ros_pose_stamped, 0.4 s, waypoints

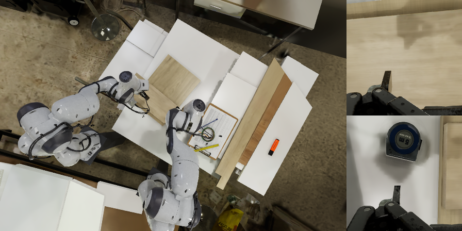R 489 -185 144, -22 13 -97, 12 99 11, 75. L 493 133 92, -3 -11 -99, 20 97 -11, 88. Camera 412 -169 1309, 5 3 -100, 52 -85 0
right_pose: {position: {x: 0.4892, y: -0.1846, z: 0.1437}, orientation: {x: -0.053, y: -0.990, z: -0.060, w: 0.116}}
right_gripper: {position: 0.0748}
left_pose: {position: {x: 0.4929, y: 0.1329, z: 0.0920}, orientation: {x: -0.100, y: -0.993, z: 0.055, w: 0.009}}
left_gripper: {position: 0.0878}

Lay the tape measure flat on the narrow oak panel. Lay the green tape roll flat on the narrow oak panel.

right_pose: {position: {x: 0.4865, y: -0.2292, z: 0.1733}, orientation: {x: -0.051, y: -0.990, z: -0.061, w: 0.116}}
right_gripper: {position: 0.0686}
left_pose: {position: {x: 0.4767, y: 0.0728, z: 0.0953}, orientation: {x: -0.100, y: -0.994, z: 0.052, w: 0.007}}
left_gripper: {position: 0.0876}
